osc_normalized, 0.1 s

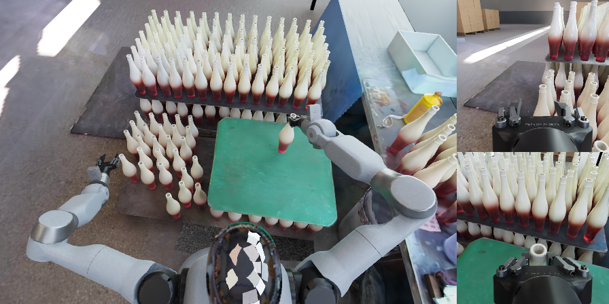R 721 -285 579, 78 13 -61, 16 -99 0, 27. L 654 609 374, 93 12 -34, 13 -99 0, 61. Camera -83 37 1473, 56 -2 -83, -1 -100 2

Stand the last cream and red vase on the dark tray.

[-0.036, 0.071, 0.002, -0.002, -0.005, 0.039, 1.00, 0.000, 0.000, 0.000, 0.000, 0.000, 0.000, -0.20]
